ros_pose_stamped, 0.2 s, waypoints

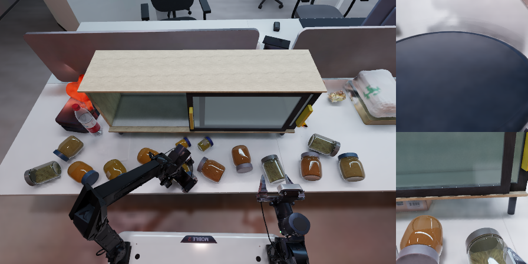R 248 -295 163, 100 5 -6, 4 -100 -6, 88. L 313 90 56, 27 -7 -96, -66 71 -24, 86. Camera 6 -15 891, 52 2 -85, 2 -100 -1
right_pose: {position: {x: 0.2480, y: -0.2946, z: 0.1632}, orientation: {x: -0.729, y: 0.004, z: -0.683, w: 0.037}}
right_gripper: {position: 0.0882}
left_pose: {position: {x: 0.3127, y: 0.0896, z: 0.0564}, orientation: {x: -0.373, y: 0.917, z: -0.085, w: 0.115}}
left_gripper: {position: 0.0862}

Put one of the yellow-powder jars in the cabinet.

left_pose: {position: {x: 0.3298, y: 0.0951, z: 0.1090}, orientation: {x: -0.451, y: 0.876, z: -0.137, w: 0.106}}
left_gripper: {position: 0.0648}
